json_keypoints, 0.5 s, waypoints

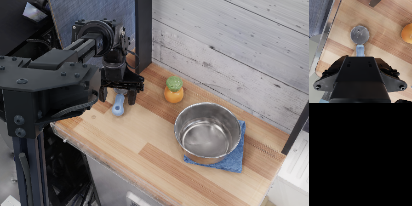R 327 171 46, -1 0 -100, 46 -89 -1, 45. Camera 2 -150 625, 48 35 -80, 59 -81 0
{"arm": {"points": [328.6, 170.9, 165.6, 312.0, 199.7, 45.8, 342.0, 142.4, 45.4]}}

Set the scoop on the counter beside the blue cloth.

{"arm": {"points": [329.8, 170.9, 142.5, 312.5, 198.7, 22.7, 344.9, 143.2, 22.4]}}
